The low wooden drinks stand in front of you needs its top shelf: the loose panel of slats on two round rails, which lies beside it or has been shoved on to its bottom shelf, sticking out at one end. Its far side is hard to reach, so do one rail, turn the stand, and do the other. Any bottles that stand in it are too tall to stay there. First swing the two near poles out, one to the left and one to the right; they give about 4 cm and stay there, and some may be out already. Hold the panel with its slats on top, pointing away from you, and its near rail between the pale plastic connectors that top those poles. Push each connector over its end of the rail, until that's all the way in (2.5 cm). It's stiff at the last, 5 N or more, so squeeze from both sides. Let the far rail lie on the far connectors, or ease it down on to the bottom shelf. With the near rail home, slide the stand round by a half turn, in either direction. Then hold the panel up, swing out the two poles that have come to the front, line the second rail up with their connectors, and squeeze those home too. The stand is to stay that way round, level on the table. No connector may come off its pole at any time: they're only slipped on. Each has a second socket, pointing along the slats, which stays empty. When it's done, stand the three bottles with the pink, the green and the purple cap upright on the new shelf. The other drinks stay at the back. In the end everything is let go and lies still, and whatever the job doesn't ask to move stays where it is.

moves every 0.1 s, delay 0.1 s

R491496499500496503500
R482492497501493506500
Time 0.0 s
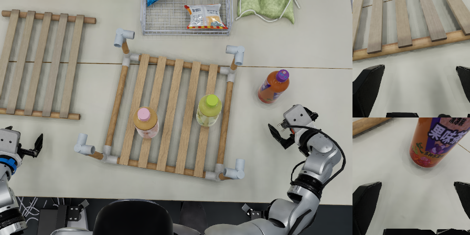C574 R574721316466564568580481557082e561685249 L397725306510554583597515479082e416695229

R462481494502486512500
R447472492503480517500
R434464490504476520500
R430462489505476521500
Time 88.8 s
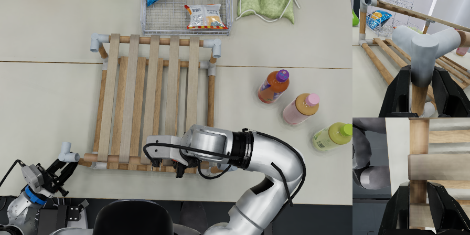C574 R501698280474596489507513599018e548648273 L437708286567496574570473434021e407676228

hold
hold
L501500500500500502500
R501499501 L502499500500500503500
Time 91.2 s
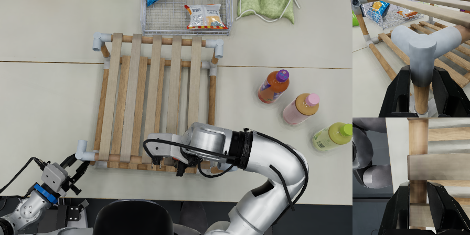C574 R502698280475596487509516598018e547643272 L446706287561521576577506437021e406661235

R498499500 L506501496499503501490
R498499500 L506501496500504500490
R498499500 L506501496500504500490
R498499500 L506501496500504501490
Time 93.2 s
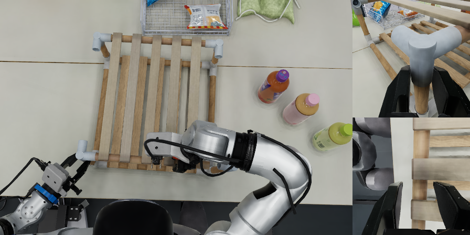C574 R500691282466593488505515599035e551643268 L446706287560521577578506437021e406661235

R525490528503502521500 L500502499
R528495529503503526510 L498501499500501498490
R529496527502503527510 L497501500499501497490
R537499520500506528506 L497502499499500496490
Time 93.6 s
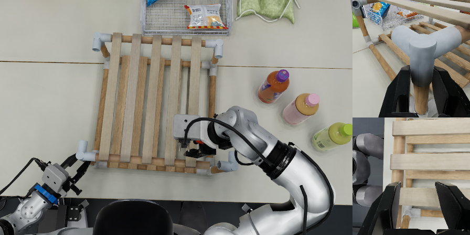C574 R508687291437577492503512599044e561647258 L446706287562519576577505436021e406662234

R542500515497508529500 L496502499499499496490
R553503503494513530500 L495502499499499496490
R557504494492517531500 L496502499499499497490
R561510481492525528500 L496502499
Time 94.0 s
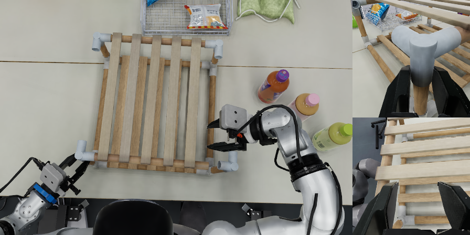C574 R522688293415553497507517598045e565652250 L446706287563517576576502436021e406663233

R559514473492529525500 L498502499
R548518469494531519500 L498502499
R537520470496531515500 L498502499
R524518475498526510500 L498502499
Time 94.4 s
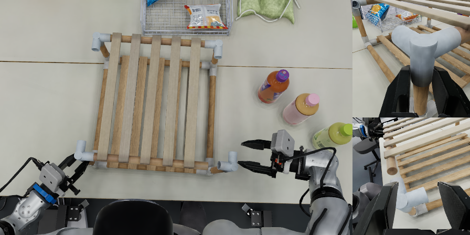C574 R539693284407527524531527591045e567653241 L445706286563516576576502436021e406664233

R515516479498521508500
R509514483498517505500
R506515485498516505500
R501515488503518508500
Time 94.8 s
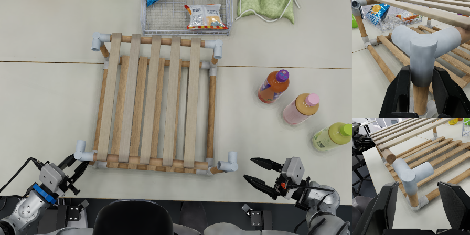C574 R544699276413519545549529582045e568656237 L445706286563516576577501436021e406664233

R496512494510521509500
R487510501516522509500
R480520494512522509500
R475521495505516508500
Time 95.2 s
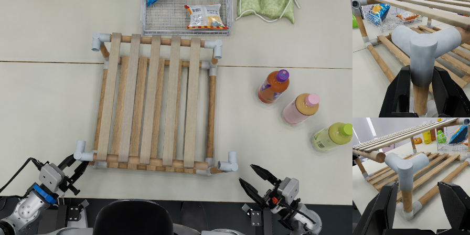C574 R542704275429500570568524569045e569666230 L445706286563516576577501436021e406664233

R473518500499509505500
R475512506495501502500
R476512506492498501500e498506498
R482513501490497500500e499501495
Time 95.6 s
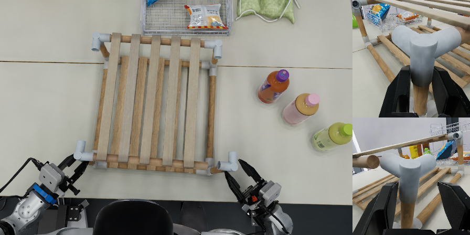C574 R535706281440488579576521561045e567676228 L445706286563516576577501436021e406664233

R485511499491496500500
R490511496492496499500
R492511493492496500500
R492511491492497498470
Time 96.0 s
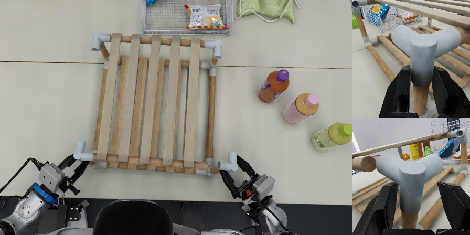C574 R532706283439490579576522561045e567677228 L445706286563516576577501436021e406664233

R491510491492497496470
R488509491492497492481
R490509492492499489493
R491509492492499491493
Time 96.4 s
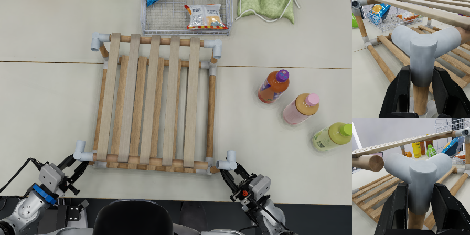C574 R529705282437494578576518563022e567675228 L445706286563516576577501436021e406664233

R493510492492499493493
R495511493492498496490
R496511492493498497490
R497512492493498498504
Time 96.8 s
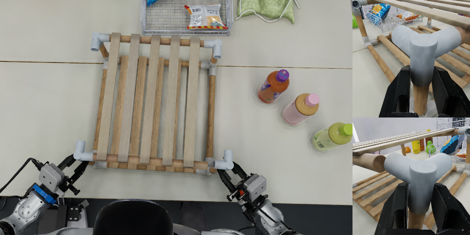C574 R528705282438497578577515562022e568673229 L445706286563516576577501436021e406664233

R497512492493498498500
R498512492493498498500
R498512492493499498500
R498511493493499498490
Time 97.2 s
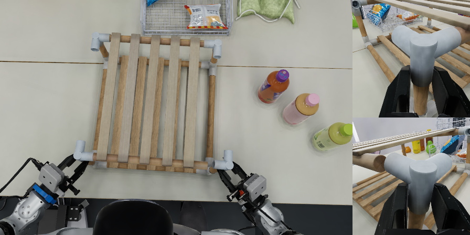C574 R528705282437497578577515562022e568672229 L445706286563516576577501436021e406664233

R498510494494499498490
R498509494495498498504
R499507496497499499500
R499506497497499499500
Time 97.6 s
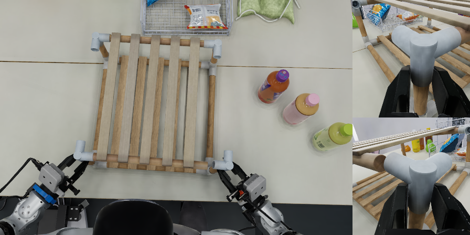C574 R528705282438498578577515562022e568672229 L445706286563516576577501436021e406664233

R500506497
R499505497
R499505497
R499505498
R500505498
R500504498
R499504498
R499504498
R500504498
R500505498
R500504498
R499504498
R499504498
R498504498498500498500
R497503498499500497500
R494502498500500495500
R492500498501499493500
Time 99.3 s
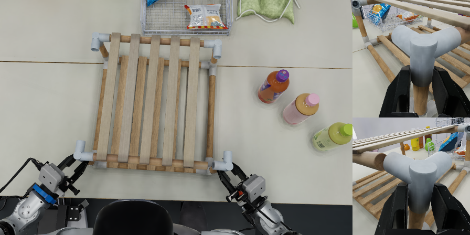C574 R528705282438500579578514561022e568671229 L445706286563516576577501436021e406664233

R492500499501499493500
R492500498500499494500
R493501498500499494500
R493501498499498494500
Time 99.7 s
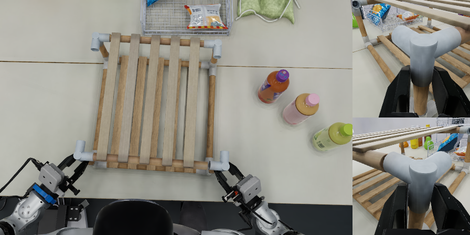C574 R526705282439504579579508560022e568670229 L445706286563516576577501436021e406664233

R492501499499498494500
R492501498499499493500
R491501499499499492500 L502500500500500501490
R491501499498498492500 L503500500500500502490
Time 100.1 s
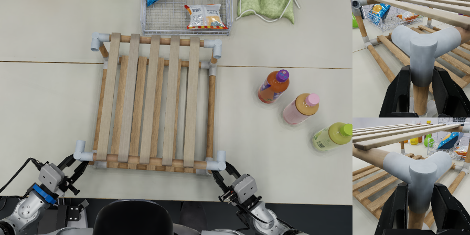C574 R524704282440509580580503560022e569666229 L445706286563516576577501436021e406664233

R490502500497498491500 L505501500500500505490
R489503501497498490500 L506502500500500507490
R487503500498498490490 L509502499501501509490
R487504500498498489490 L511502499501502510490
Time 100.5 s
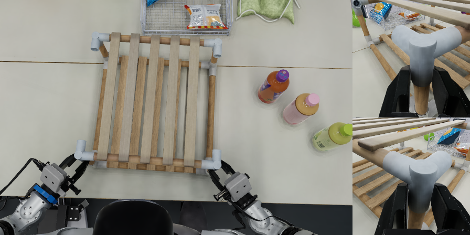C574 R521704282442517579580497560022e569663231 L446706287560519578578506438021e406662234

R487505499498498489490 L511503499500502510490
R487506498498497488490 L512503497500503510490
R487506497499496491490 L515503495499505507490
R487505495499494493490 L516502493499507505490
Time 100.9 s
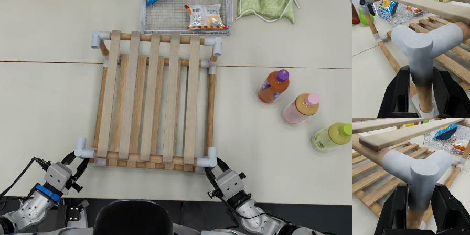C574 R520704284447524582583491556022e569661232 L445706289552524582581515444023e407660236

R489504493499493497490 L515502492499509500490
R492503492499492501490 L513501491499510497490
R496502492499491506490 L509500490499510492490
R500500493500492510490 L505499491498509489490
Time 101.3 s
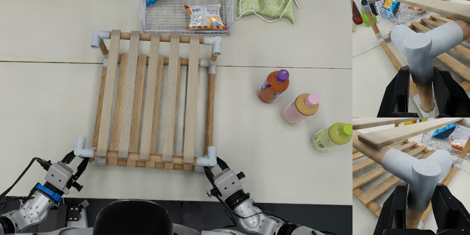C574 R520705284448524582582488556023e569661232 L445706289552524582581516444023e407660236

R501499494499495510490 L504498493498507489490
R503499496499498508490 L502498494499505491490
R502500498499500504490 L502499496499502495490
L502498497500502497490
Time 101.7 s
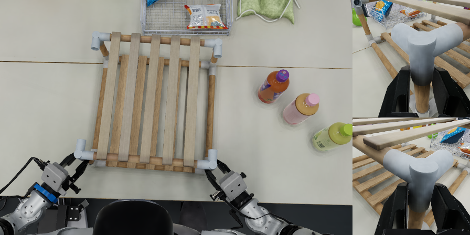C574 R520704282440519578578495562022e569663231 L445706287560520578578507438022e406662234

L503498498
L503498499
L503498499
L503498498
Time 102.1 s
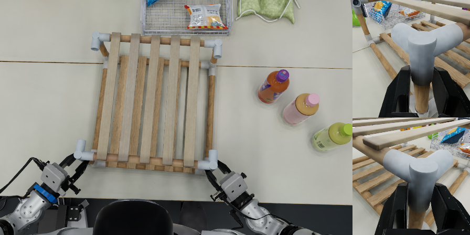C574 R520704282440518578579496562022e569663231 L445707287561520577578506437021e406662234

L503499498
L503498499
L502498499
hold
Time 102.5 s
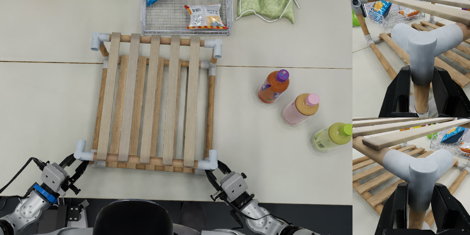C574 R520705282440518578579496561022e569663231 L445706287561520577578506437021e406662234

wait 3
R499500501500500499490 L503500500500500501490
R497501501500500497490 L504501500500500503490
R493502501499500494490 L507501500501500507490
R490503500499499490490 L510503499501501511490
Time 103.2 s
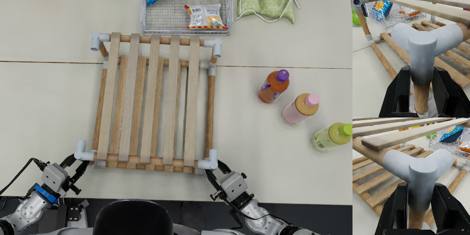C574 R520705283443520580581497559022e569662231 L445706287558521578579507439021e406661235

R487505499498498488490 L512503498501503512490
R484505498499495487490 L515503497500505512490
R484505495499493489490 L517503495500507509490
R484504493499491492490 L518503493499508507490
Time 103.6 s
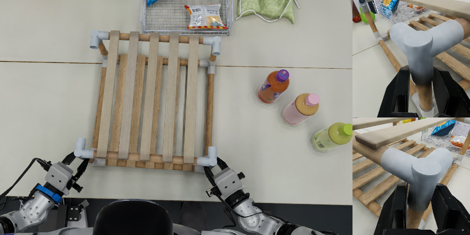C574 R520705285451527583584490553023e569661232 L445707289551526582581517444023e407659236

R487502491499490499490 L515501492499510501490
R490501490500489504490 L512500491499511496490
R494499490500490509490 L508499491499511490490
R499497491501492512490 L504498492499509487490
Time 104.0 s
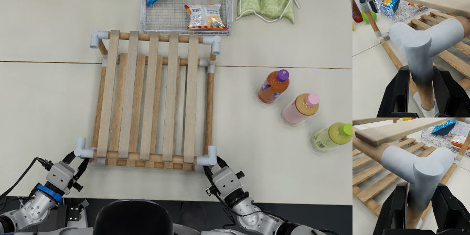C574 R520705285448526581582489556023e569661232 L445707289553526581580516443023e407659236

R499497492500494511490 L502498494499507490490
R499497495500496508490 L500498497499504494490
R499498498500497503490
R498498498
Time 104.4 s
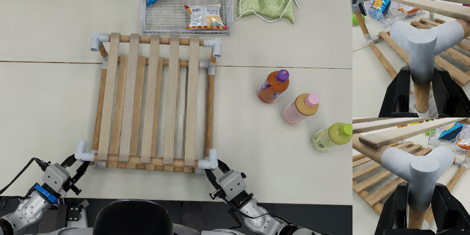C574 R520705283442521579580496560022e569663231 L446707287560522577577508437021e406661235

R498498499
R498499499
R498499499
R498498499
R498499499
hold
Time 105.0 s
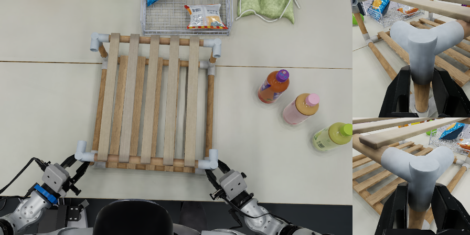C574 R520705283441521578580497560022e569662231 L446707286561522576577507437021e406661234

hold
hold
R499499499500500501525 L500500500501500500526
R500500499500500501525 L500500500500500500526
R503496499502501501517 L497499498500500500518
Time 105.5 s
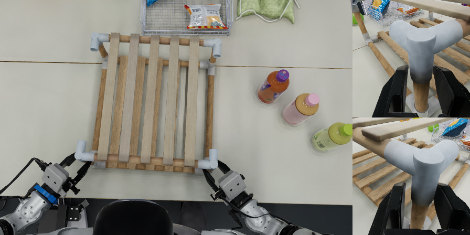C574 R520707281441525577579498562035e569662231 L446707286561522576577507437036e406661234

R506491499503502502500 L495497494
R516491488502503501500 L485494484
R525490481501504501500 L476492477
R540494486501511500500 L468491474
